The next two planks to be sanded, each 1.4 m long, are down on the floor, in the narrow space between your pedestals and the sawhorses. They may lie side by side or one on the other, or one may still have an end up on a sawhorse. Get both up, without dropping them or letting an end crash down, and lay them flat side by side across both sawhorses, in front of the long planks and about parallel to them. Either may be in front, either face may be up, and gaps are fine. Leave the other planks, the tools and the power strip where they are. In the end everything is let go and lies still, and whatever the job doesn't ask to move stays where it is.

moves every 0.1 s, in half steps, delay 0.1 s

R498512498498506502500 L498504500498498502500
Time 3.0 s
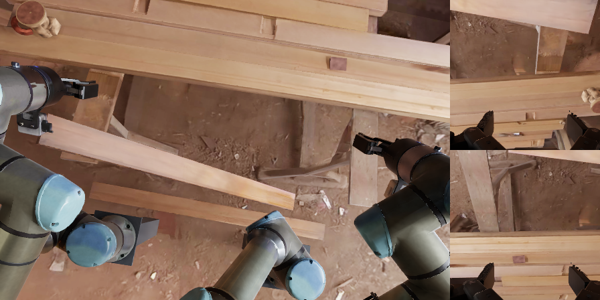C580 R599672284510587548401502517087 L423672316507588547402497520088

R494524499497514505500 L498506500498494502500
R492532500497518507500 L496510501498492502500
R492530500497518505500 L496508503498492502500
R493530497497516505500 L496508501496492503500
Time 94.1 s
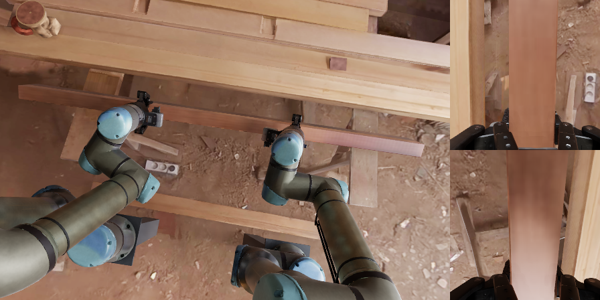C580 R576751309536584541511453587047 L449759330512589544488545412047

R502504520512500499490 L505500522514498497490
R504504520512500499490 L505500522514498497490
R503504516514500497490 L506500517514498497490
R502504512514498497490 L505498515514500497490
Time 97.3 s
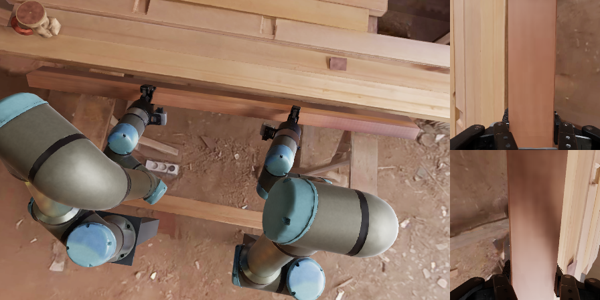C580 R578756325538565566507427568047 L451764345514570570493572431047

R499500504 L501498506
R499502506504498499490 L502498508
R499502506 L502500508
R499502506 L501500506504500497490
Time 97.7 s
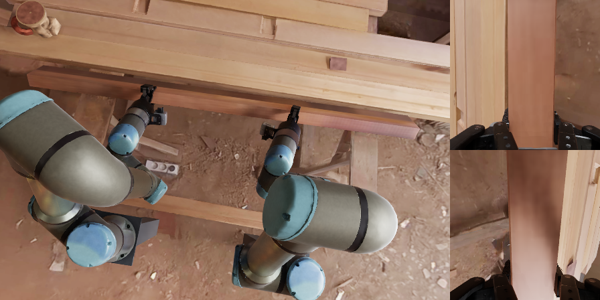C580 R578757326538564567506426567047 L451765346514569571492572431047

R500500502502500500490 L501498504
L501496504
L500496502
L500496502
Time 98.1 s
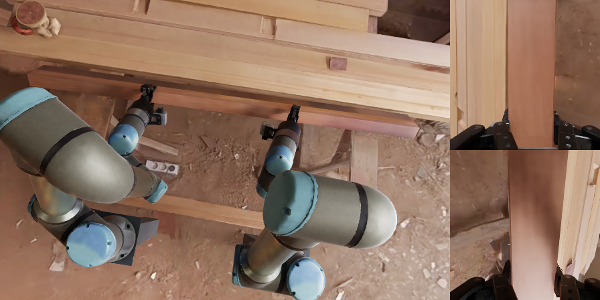C580 R579757326538563567506425566047 L452765346515568572493573432047

L500496502
L500496502
L500496502
L500496502
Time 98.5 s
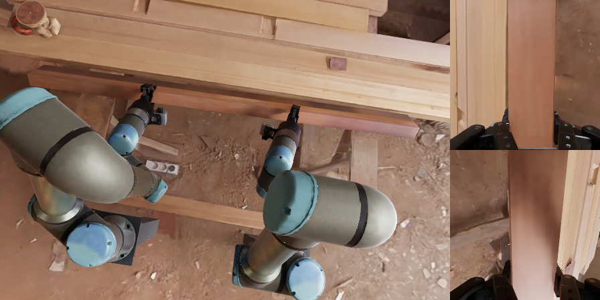C580 R579757326539563568506425566047 L452765347515568572493573432047

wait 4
R498504502500500500540 L500500502500500500540
R499506506500500500540 L501502504500500500540
R502508508500500500540 L502506508500500500540
R502508510500500500534 L502514508498500502531
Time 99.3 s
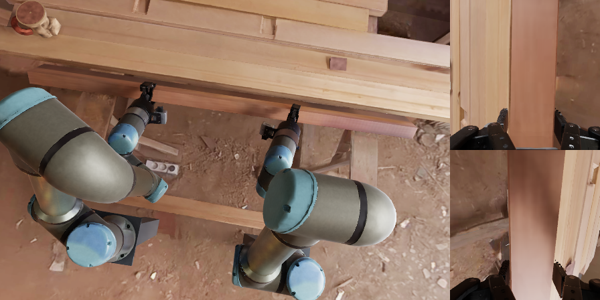C580 R579757327539563568506425566060 L452764348515567573494574433063

R500512510498500500521 L504518507498500502518
R501510512500500500508 L503518505498500502505
R498516500 L501522496
R498522492 L499528486
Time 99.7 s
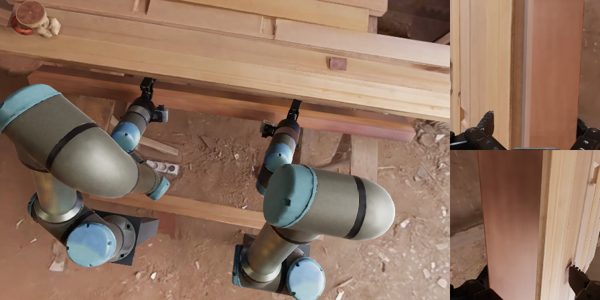C580 R579759329539562568506425565088 L452766349514566573494575434087

R497526484 L498532480
R499526486 L498532480
R499526484 L498530480
R499524484 L497530478
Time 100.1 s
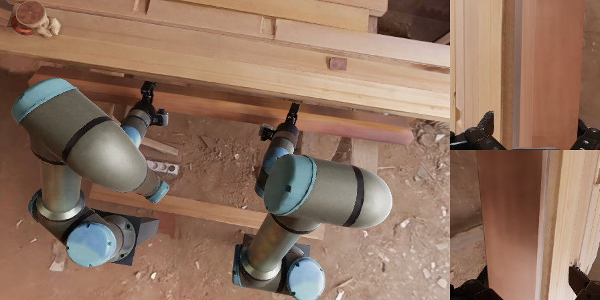C580 R579763326539562568506425565087 L452770347514566573494575434087

R499524484 L499530478
R499524486 L499532478
R499522486 L498528480
R498520488 L498526482
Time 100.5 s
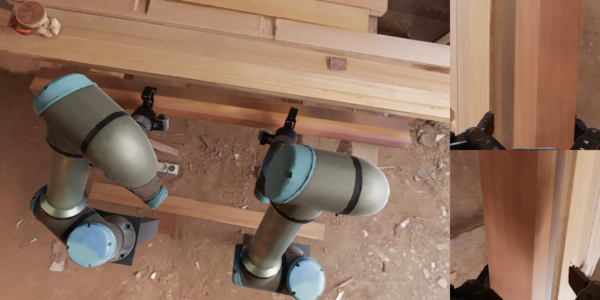C580 R579767323539562568506425566087 L452774344515566573494575434087

R499514494 L498520490
R500512502 L502518498
R500504508 L501512504
R501502512 L501510506
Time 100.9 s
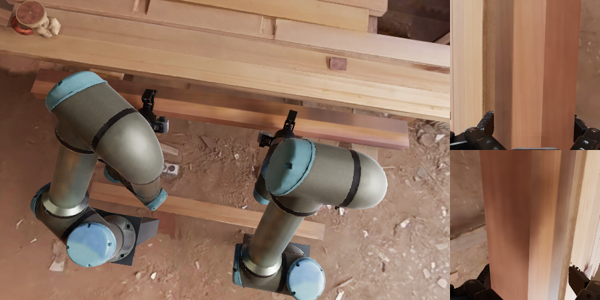C580 R579769323539562568506425566087 L452775343514566573494575434088

R501502512 L499508506
R501500512 L502508508
R500502510 L502506508
R500502510 L502506508
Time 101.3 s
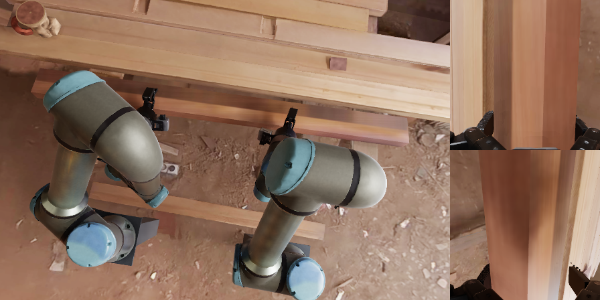C580 R579769325539562568506425566087 L452776345514567573494574433088

R500502510 L501506506
R500502510 L501506506
R500502510 L502506508
R500504510 L502506508
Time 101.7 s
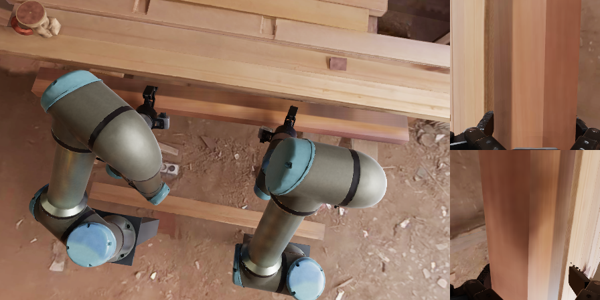C580 R579769327539562568506425566087 L452776347514567573494574433088

R501502512 L502506508
R500504510 L502506508
R500504510 L502504508
R500504510 L502504508
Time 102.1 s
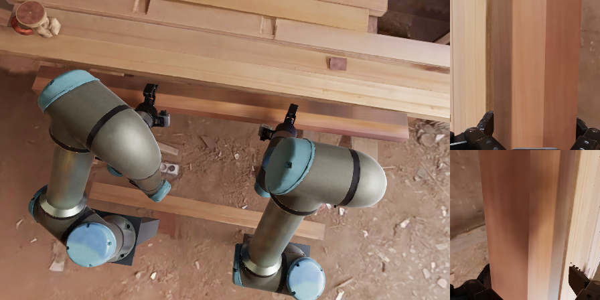C580 R580769329539562568506425565088 L452776349514567573494574433088

R500504510 L502504508
R500504510 L502506508
R499506506 L503510504
R498510502 L502512500
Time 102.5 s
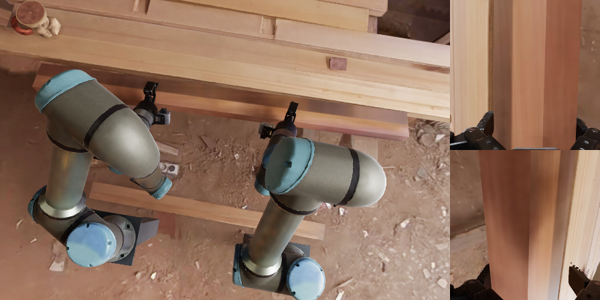C580 R580769331539562568506425565087 L453776351514567573494574433088

R498512498 L501516494
R497512496 L500514492
R498510492 L500512490
R498508490 L499512488
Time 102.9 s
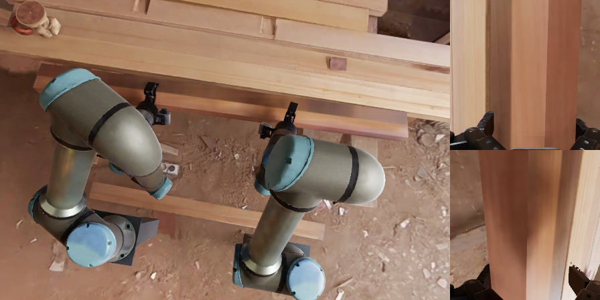C580 R580770330539562568506425565087 L453778350514567573494574433088

R497500484 L498504482
R496496482 L497498478
R494486479 L497488476
R493482477 L495484477
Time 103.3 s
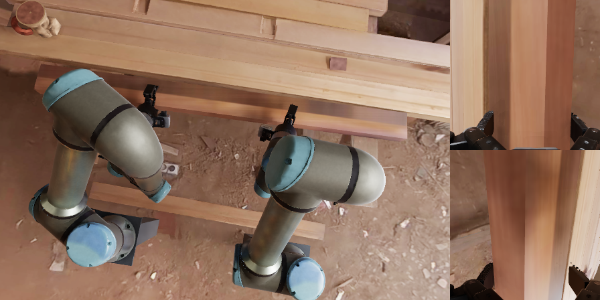C580 R580769327539562568506424565087 L452776347514567573494574434088

R495488485 L496490482
R496496480497496505500 L495500478496502503500
R495502478496494509500 L497506474495502503500
R493500467495492513500 L495504464493502504500
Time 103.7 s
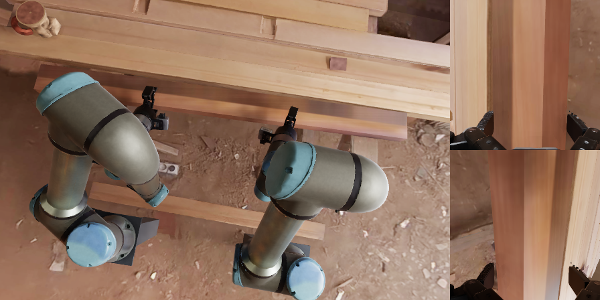C580 R579767324536563568507425566087 L452774344514567573493574433088

R491500469495492513500 L495502466495502503500
R491500469496492511500 L495502466495502505500
R494502479497494507500 L497504476497502505500
R496502480497496507500 L497504476495502505500
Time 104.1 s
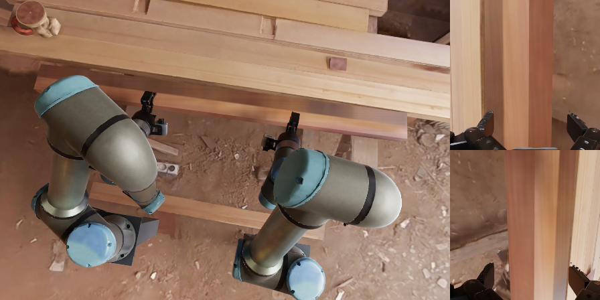C580 R577766319529567569509427568087 L451773339514569571492572432088

R496500480496496509500 L495504478495502503500
R495500478496494509500 L495504475495502503500
R494502481497494507500 L495504478
R494504483497496507500 L497506478
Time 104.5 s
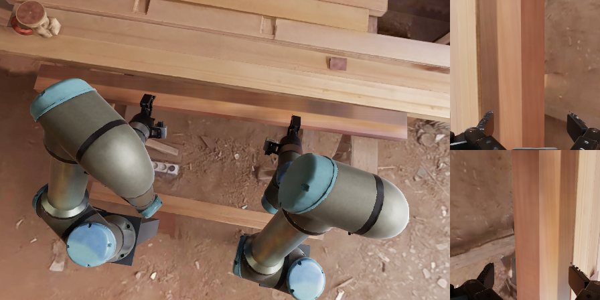C580 R577766316524569569510428569087 L450773335513570570490571430088

R494502483497496507500 L498504480496502503500
R497500484497496507500 L496504482
R497502486497496505500 L497504484495502505500
R498502488 L497506486
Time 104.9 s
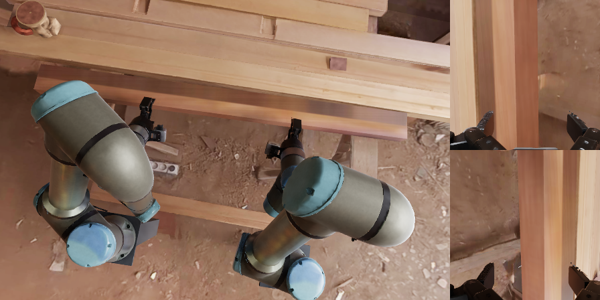C580 R576766313520570569511429569087 L450773333513571569490571430088

R496504489497498505500 L497506486
R496502489 L497506486
R496502491497498505500 L497506486
R496502491 L498506488
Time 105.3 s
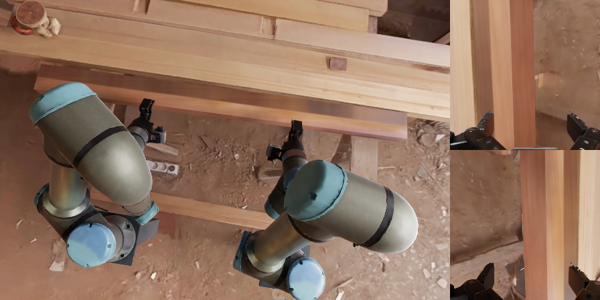C580 R576765312518571568512430570087 L450772331513571569489570429088

R496504491499498504500 L498506488
R496504491 L498506490
R498504492499498504500 L498506490496502503500
R498504492 L498506490
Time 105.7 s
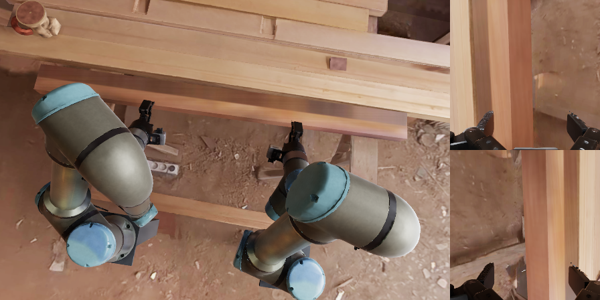C580 R576765310516571568512430570087 L449772330513571569489570429088

R498504492496498503500 L498506488
R496502493 L498506488
R496502493498498502500 L498506490
R496502493499498504500 L498506490496500503500
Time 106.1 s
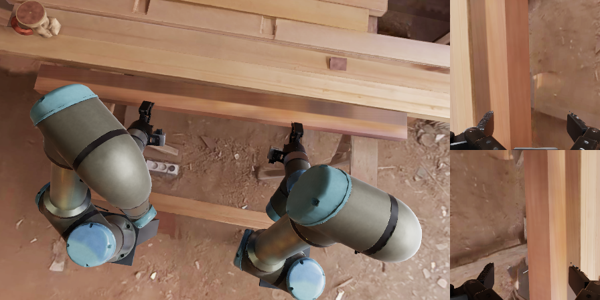C580 R576765309515572568512431571087 L449772329513572568488570429088

R496504493 L498506490
R496504493 L498506490
R496504493498498502500 L498506490
R497504495 L498506492
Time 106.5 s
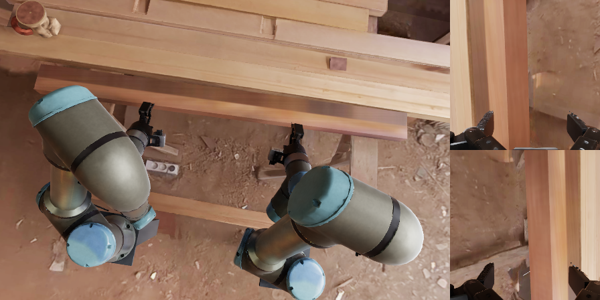C580 R575765309514572568513431571087 L449772328512572568488569429088

R497504496 L497506495
R498504498 L497506496
R498504498 L499506496
R498504498 L499506496
R498504498 L499506496
R498504498 L499506496
L499506496
L499508496
L499508496
L499508496
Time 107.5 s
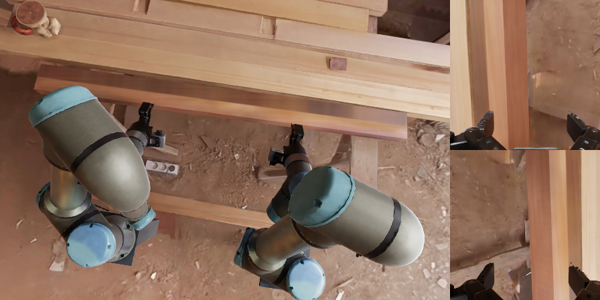C580 R575765308513572568513431571087 L449772328512572568488569429088

L499506496
L499506496
L499506496
L499504496
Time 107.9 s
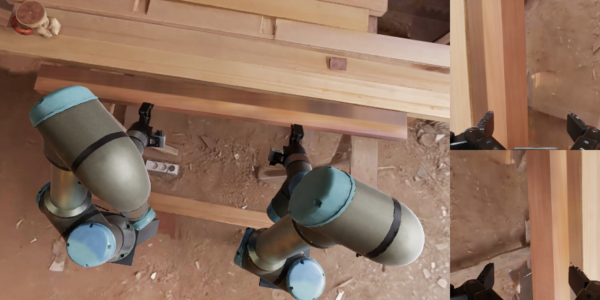C580 R575765308512572568513431571087 L449772328512572568488569429088

L499504496
R498506490496500501486 L499510486496502503460
R496514480494500501486 L499516476495502503460
R496518472494500501486 L499520467493502504460
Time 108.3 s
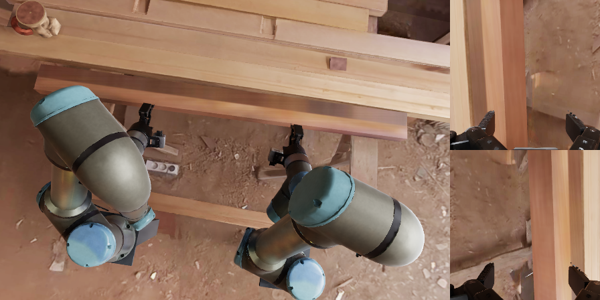C580 R575767307512574566513433573074 L449773326512573567487568428067

R498518472496500501500 L499520467492500502460
R496518472496500501500 L500520469492500502460
R498510482 L499516478494500501460
R497514486494500499500 L502518481492500502474
